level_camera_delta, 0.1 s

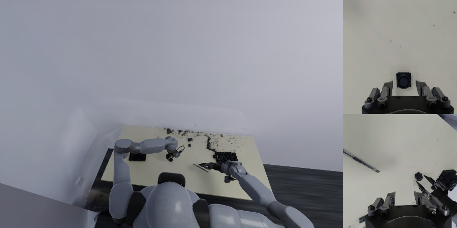R 281 1115 429, -66 64 38, -75 -54 -38, 39. L 35 1233 521, 0 100 1, -82 0 -57, 47. Camera 1266, 3 76 65, 100 -3 0

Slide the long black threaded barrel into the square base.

R500500500500500500501 L501498500500500500501
